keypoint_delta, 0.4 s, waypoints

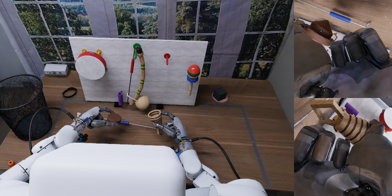R 43 824 674, -91 14 39, -41 -20 -89, 54, tips -51 -138 228, -49 -207 229, -17 -149 123, 4 -150 118, 19 -160 112. L -158 829 675, 73 67 11, -32 19 93, 61, tips -75 126 226, -79 204 225, -34 144 125, -13 145 122, 3 153 114. Camera 954, 0 71 71, 100 0 0

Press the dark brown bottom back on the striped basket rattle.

R500500500482491462517508538t500501500i500501500 L609478531578399441535406521l500500500
